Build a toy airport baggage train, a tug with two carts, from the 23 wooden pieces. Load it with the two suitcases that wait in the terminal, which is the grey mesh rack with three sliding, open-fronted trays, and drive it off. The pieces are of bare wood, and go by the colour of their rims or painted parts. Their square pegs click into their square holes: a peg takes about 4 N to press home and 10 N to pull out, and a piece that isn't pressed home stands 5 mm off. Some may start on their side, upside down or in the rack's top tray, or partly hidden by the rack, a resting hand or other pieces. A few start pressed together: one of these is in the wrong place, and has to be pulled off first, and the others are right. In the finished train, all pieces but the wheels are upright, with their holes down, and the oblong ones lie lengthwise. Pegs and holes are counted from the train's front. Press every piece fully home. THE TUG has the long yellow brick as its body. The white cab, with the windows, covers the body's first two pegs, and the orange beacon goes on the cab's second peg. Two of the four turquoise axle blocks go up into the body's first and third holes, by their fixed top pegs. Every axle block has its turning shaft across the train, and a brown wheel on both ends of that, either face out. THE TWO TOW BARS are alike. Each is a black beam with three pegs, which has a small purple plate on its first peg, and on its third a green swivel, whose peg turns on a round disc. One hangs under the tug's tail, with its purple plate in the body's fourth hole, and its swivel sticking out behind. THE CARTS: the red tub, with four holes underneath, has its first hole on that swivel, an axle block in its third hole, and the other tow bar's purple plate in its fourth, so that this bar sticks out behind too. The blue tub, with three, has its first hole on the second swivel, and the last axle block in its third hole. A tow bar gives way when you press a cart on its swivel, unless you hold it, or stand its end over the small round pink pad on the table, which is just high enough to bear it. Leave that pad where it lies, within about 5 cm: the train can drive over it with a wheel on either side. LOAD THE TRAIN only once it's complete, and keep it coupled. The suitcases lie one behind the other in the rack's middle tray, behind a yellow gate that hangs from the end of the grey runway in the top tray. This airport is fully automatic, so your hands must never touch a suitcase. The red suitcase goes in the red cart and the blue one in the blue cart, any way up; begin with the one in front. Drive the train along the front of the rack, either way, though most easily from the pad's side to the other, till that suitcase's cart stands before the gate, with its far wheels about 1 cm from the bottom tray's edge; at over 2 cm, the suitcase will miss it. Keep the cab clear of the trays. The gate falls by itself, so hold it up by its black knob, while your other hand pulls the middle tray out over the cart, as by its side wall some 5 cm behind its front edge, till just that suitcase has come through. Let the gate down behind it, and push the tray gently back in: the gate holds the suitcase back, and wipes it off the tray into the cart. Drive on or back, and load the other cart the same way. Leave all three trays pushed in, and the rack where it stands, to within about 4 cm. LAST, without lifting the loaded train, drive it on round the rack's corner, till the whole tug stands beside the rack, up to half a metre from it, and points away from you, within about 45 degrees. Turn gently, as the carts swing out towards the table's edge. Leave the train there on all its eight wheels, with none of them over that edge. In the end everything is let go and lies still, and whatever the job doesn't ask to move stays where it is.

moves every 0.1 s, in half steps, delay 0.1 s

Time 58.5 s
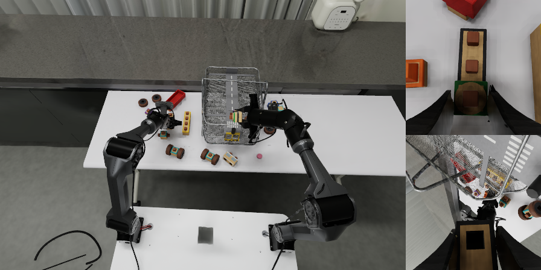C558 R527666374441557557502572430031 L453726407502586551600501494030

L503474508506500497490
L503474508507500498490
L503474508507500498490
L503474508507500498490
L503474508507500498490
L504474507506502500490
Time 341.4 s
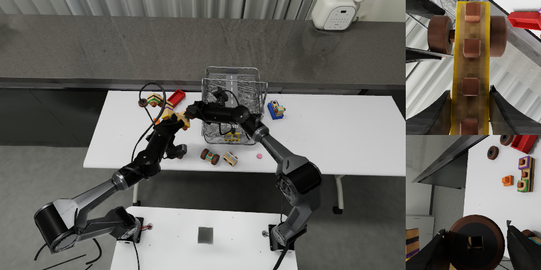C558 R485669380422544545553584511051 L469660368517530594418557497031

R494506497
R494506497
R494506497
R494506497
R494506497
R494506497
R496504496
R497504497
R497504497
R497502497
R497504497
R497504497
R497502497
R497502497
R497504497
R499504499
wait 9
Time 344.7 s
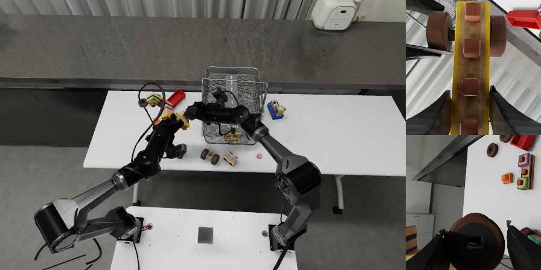C558 R485670380422544543553584510051 L468660368516530594418557496031

R501496501
R502496504
R502496504
R499498504
R499498504
R499498504
R499498504
R499498504
R499498504
R499498504
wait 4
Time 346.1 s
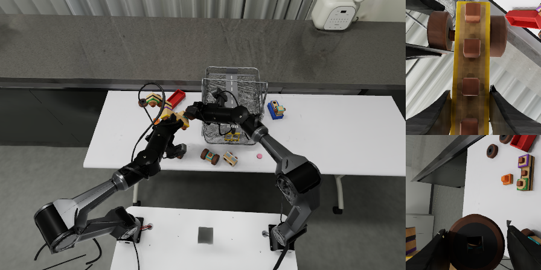C558 R484670380422544544553584510051 L468660368516530594418557496031

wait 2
R510492501
R517486502500502500490
R517486502493508499490
R514486500486512498490
R513486501479518496490
R510488501477522495490
R507490501477524495490 L494500500
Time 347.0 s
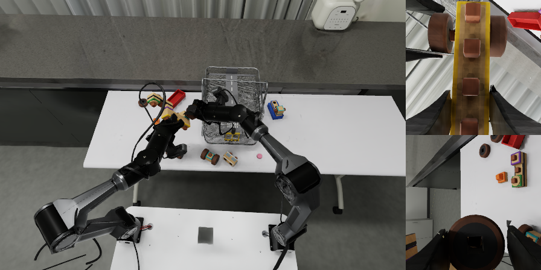C558 R485669380425550544555583499051 L469660368517530594418558497031

R504494504476526496490 L494502500
R504496507479524496490 L494502500
R503498506484520496490 L494502500
R504498507491514497490 L494502500
R504496507499508499490 L494502500
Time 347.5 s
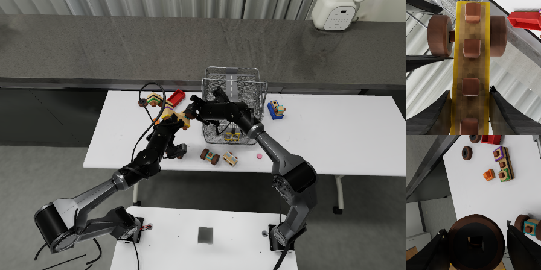C558 R485669380434560545557579479051 L469660368517530594418558497031

R504496507 L494502500
R504496507 L494502500
R504496507 L496502502
R504496507 L497500500
R504496507
R504494507
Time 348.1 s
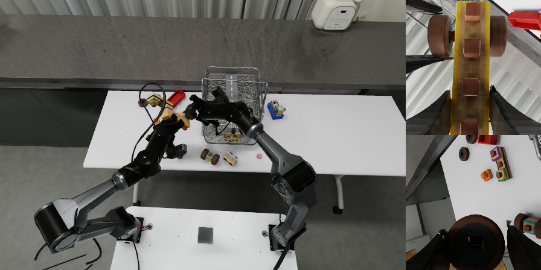C558 R485669380435561545557579477051 L469660368517530594418557497031

R504494507
R504494507
R503494506
R504494507
R503494506
R503494506
R504494507
R503494506
R503494506
R503494506
R504494507
R504494507
R503494506
R503494506
R503494506
R503494506
R503494506
R510492507
R513492507500504500490
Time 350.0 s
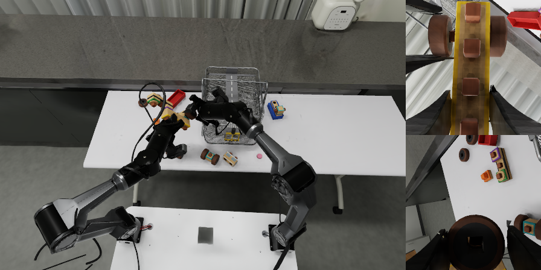C558 R485669380435561546557579477051 L469660368517530594418557497031

R513492504
R511492503494506500490
R511492500489508500490
R513492501483512500490
R513496501482514499490 L497504500
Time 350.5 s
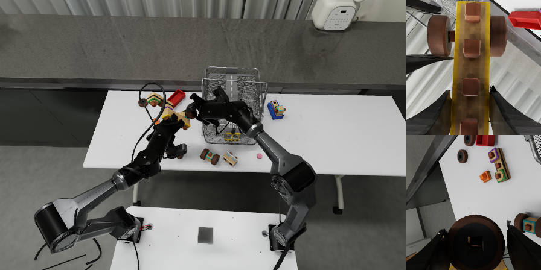C558 R486669380437562546556578472051 L469660368517530594418557497031

R509500503484512499490
R504502501490508499490 L497504500
R504502501494504500490
R503498500 L497504500
R506496500
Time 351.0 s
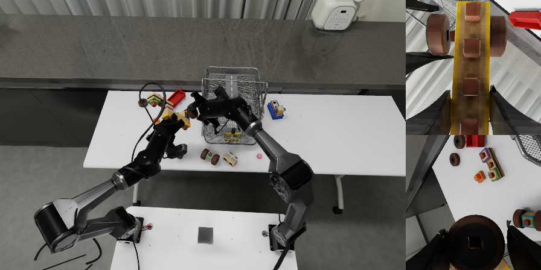C558 R487669380440566545554575462051 L469660368517530594418557497031

R506496500
R506496500
R504496501
R504496501
R506496500
R504496498
R504496498
R504496498
R506496500
R506496500
R506496500
R504496498
R503496500
R503496500
R503496500
R503496500
R503494500
R503496500
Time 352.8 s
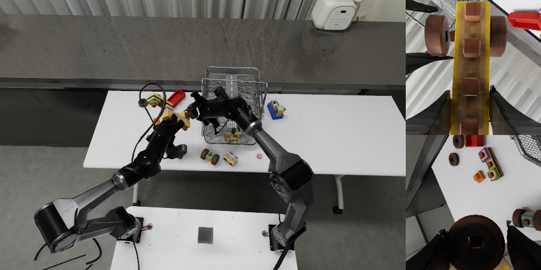C558 R487669380440566544554575462051 L469660368517530594418557497031

R503496500
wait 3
R503500500499504499490
R503502500496506499490
R503500500496504499490
hold
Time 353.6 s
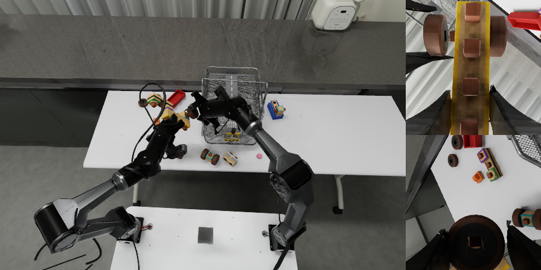C558 R487669380441567545553574460051 L469660368517530594418557497031

R499504499
R497506500
R496506502
R496508502
R494508500
R494506500
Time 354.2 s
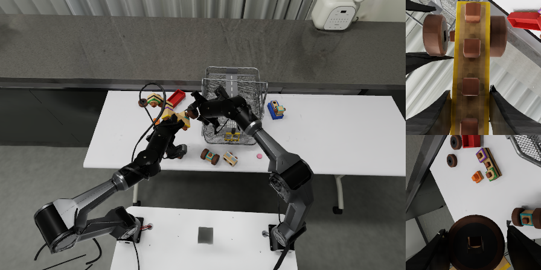C558 R487669380441567544553574459051 L469660368517530594418557497031

R496506502
R497506503
R499506504
R499504504
R499504504
R500502503
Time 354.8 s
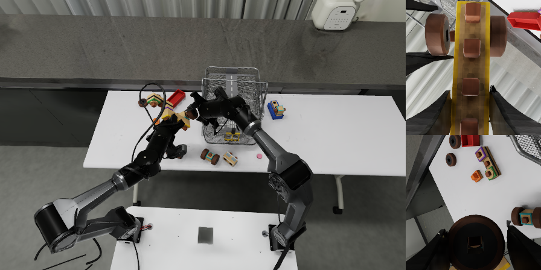C558 R487670380441568544554573459051 L469660368517530594418557497031

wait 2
R499500501
hold
R496502502
R496502502
R494502503
R494504503
R494504503
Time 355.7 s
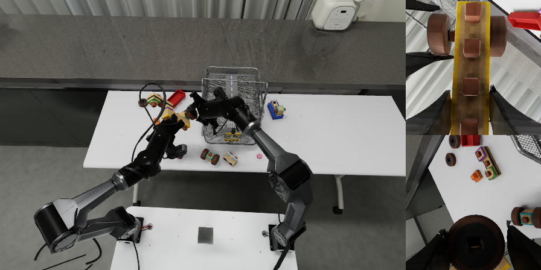C558 R486670380441568544554573459051 L469660368517530594418557497031

R494502503
R494502503
R493504502
R493504502
R493504502
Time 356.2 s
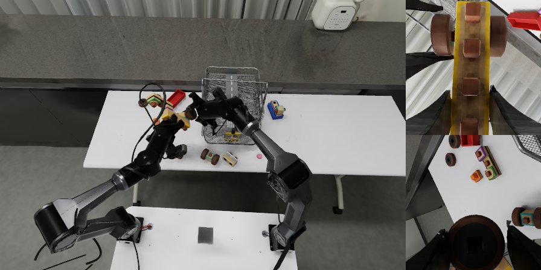C558 R485671380441568544554573459051 L469660368517530594418557497031

R494502500
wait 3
R494510494497498500490 L514490497503506497490
R488518489493496499490 L525482494503512494490
R484526485491496497490 L534474491505516491490
R480532481489494497490 L542468488507518490490
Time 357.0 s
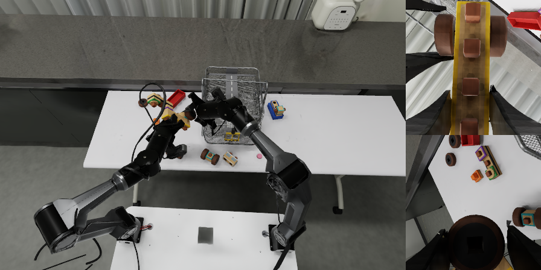C558 R485671380441568544554574459051 L469660368517530594418557497031

R478534479489494497490 L542466488505518489490
R478538476487492496490 L548462485507520487490
R477540475486492498490 L551460485508522486490
R475542474484492496490 L553456482508524486490
R472546471484492496490 L558454480510526484490
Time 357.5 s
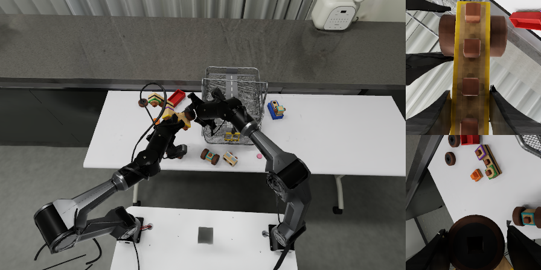C558 R484671380441568544553573458051 L469660368518530594418557498031

R472548471484490496490 L560452480510526484490
R474548472483490498490 L560454480507526484490
R477548472483488500490 L559454479507526484490
R475548471483488495490 L559454479508526483490
R474548470484486488490 L559454479507526481490
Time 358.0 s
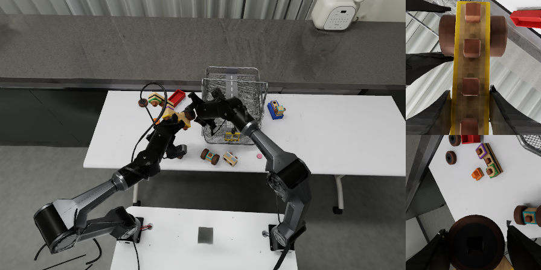C558 R484671380440567543552574458051 L470660368519529594417556499031

R474548470487492488490 L558454480507526481490
R474548470490496488490 L559454479507526481490
R475550471489496495490 L559456479505526483490
R478550471489496500490 L559454479507526481490
R477548472487492499490 L559454479507526481490
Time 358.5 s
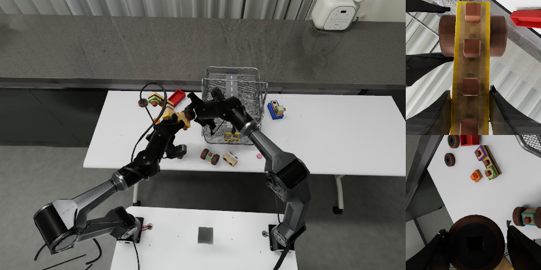C558 R484671380442568544553573457051 L469660368519529594417556499031

R477548472486488495490 L559454479507524481490
R477548472484488493490 L560454480507526481490
R477548472484488493490 L560454480507526481490
R477548472484488493490 L560454480507526481490
R477548472486490492490 L559454479507524481490
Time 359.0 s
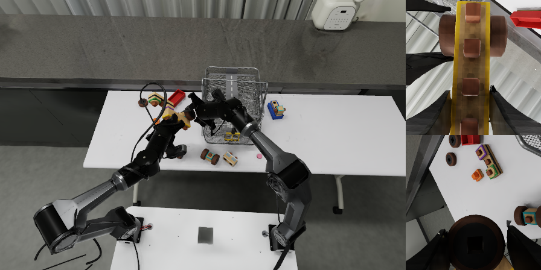C558 R484671380441567544552574457051 L469660368519529594417556499031

R477548472486490492490 L559454479507524481490
R477548472484490493490 L559454479507524481490
R475548474486490495490 L559454479507524481490
R477548472486490495490 L559454479507524481490
R482534478490492496490 L541468486504516487490
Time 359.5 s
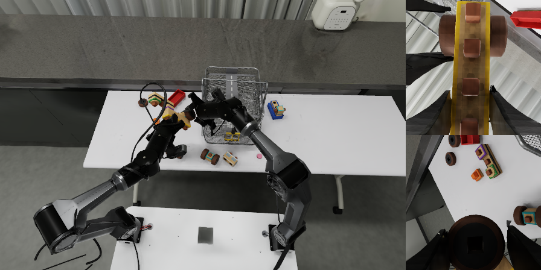C558 R484671380441568544552574457051 L469660368519529594417556499031

R488524483493494496490 L528478491503510489490
R491516486496494496490 L518484495501506493490
R491518486494494497490 L520484494501506493490
R494512489497496497490 L511490497500502494490
R497508492 L503494497498500496490
R500504494499498499490 L497498500500496497490
R501500496 L494500500499496499490
R504498498501498499490 L490504502499494499490
R506494500 L487506502499492501490
R509492503501500499490 L483510503497490503490
R510488501 L479512505497490503490
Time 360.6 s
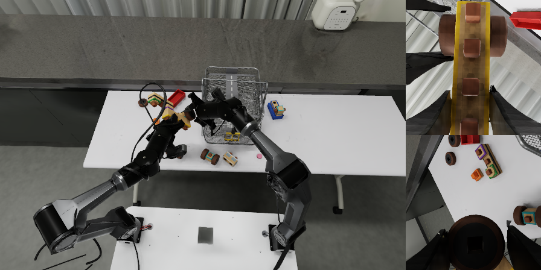C558 R484671380441568544553574457051 L469660368519529594418557498031

R508490500 L480510506497490503490
R508490500 L482510505497492503490
R507490501 L483510503497492506490
R507490501 L483510503497492506490
R508490500 L483510503497492506490
R508490500 L483510503499492504490
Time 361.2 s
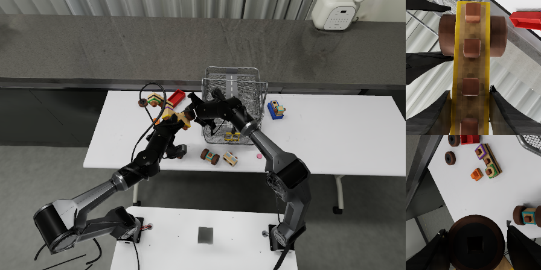C558 R484671380441568543553573458051 L469660368518529594418557498031

R508490500 L483510503499492504490
R508490500 L485510505497492503490
R508490500 L485510505499492504490
R508490500 L485510505499492504490
R508490500 L485510505497492503490
R507492501 L485510505497492506490
R507492501 L485510505497492506490
R504492501 L483510503497492506490
R504492501 L482510505499492504490
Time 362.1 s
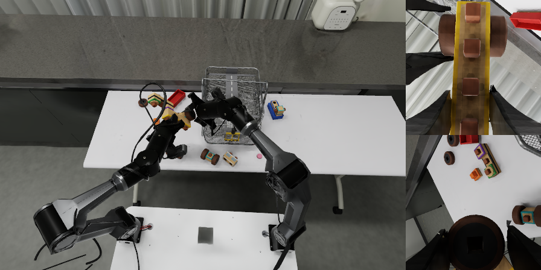C558 R484671380441568543553573457051 L469660367519529594418558498031

R504492501 L482510505499492504490
R504492501 L482510505499492504490
R504492501 L482510505497492506490
R504492501 L482510505497492506490
R504492501 L482510505497492506490
R504494501 L482510505499492504490
R504494501 L482510505499492504490
R503494503 L482510505499492504490
R503494503 L482510505497492506490
R503494503 L482510505497492506490
R503494503 L482510505497492506490
R501496501 L482512505497492506490
R501496501 L482512505497492506490
R501496501504500501514 L482512505497492506490
R501496501504500501514 L482512505497492506490
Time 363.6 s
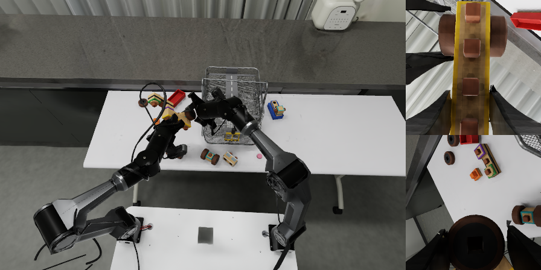C558 R485671379441568543554573458052 L469660367519529594418558498031

R501496501501502501509 L482512505497492506490
R496510502 L496506502
R493518502 L506504500
R493518502 L508502500
R492518500 L508502500
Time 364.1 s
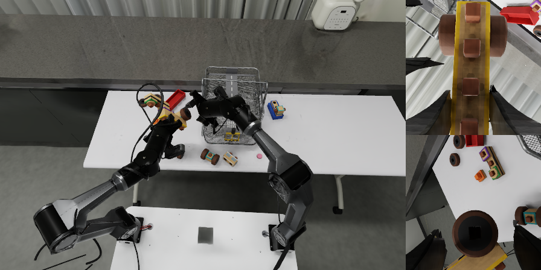C558 R486667380441567545553575459063 L466661368513531594417555494031

R490518502 L508502500
R500510494 L508502500
R508500488 L510502501
R519490480 L508502500
R526486472 L508502500
R530496454497490494500 L508502500
R530508437498482490500 L508502500
R524524423500474489500 L508502500
